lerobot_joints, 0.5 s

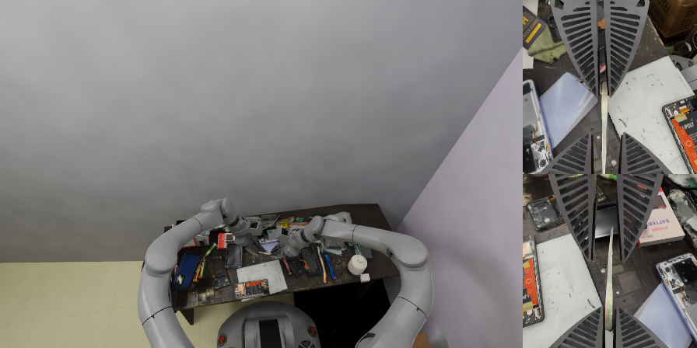R joints 36 -49 -126 -103 71 -27 26, 527 -38 98, 13 52 -84, 97 -24 0, 9. L joints -32 31 121 -76 -49 11 -60, 542 34 117, -11 -40 -91, -97 26 0, 27. Camera -53 56 1289, 67 -5 -74, -7 -100 0
{"right_j1.pos": 35.7, "right_j2.pos": -48.5, "right_j3.pos": -125.9, "right_j4.pos": -103.0, "right_j5.pos": 71.4, "right_j6.pos": -27.1, "right_j7.pos": 26.0, "right_grip.pos": 7, "left_j1.pos": -31.6, "left_j2.pos": 30.7, "left_j3.pos": 120.6, "left_j4.pos": -76.0, "left_j5.pos": -48.7, "left_j6.pos": 11.1, "left_j7.pos": -60.3, "left_grip.pos": 22}

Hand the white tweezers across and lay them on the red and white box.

{"right_j1.pos": 35.5, "right_j2.pos": -47.5, "right_j3.pos": -125.9, "right_j4.pos": -101.7, "right_j5.pos": 70.7, "right_j6.pos": -26.3, "right_j7.pos": 27.4, "right_grip.pos": 3, "left_j1.pos": -32.1, "left_j2.pos": 30.1, "left_j3.pos": 122.2, "left_j4.pos": -75.2, "left_j5.pos": -50.8, "left_j6.pos": 10.8, "left_j7.pos": -59.3, "left_grip.pos": 22}
